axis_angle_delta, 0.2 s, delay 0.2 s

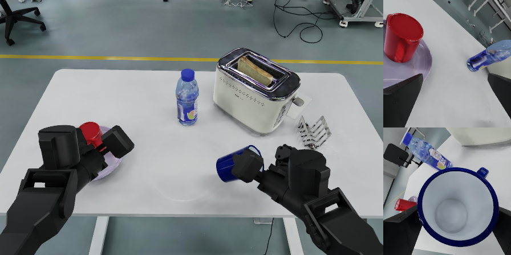R 276 -112 148, 76 45 -47, -1 -72 -70, 69. L 315 222 160, 83 -16 -54, 23 -78 58, 86. Camera -25 28 669, 62 -1 -78, 0 -100 2

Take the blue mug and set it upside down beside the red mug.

right position: 1.1 7.2 3.7; rotation: 0.96 0.28 -0.03 35.8; gripper: 6.2
left position: -4.7 -7.9 2.5; rotation: -0.99 -0.02 -0.14 33.4
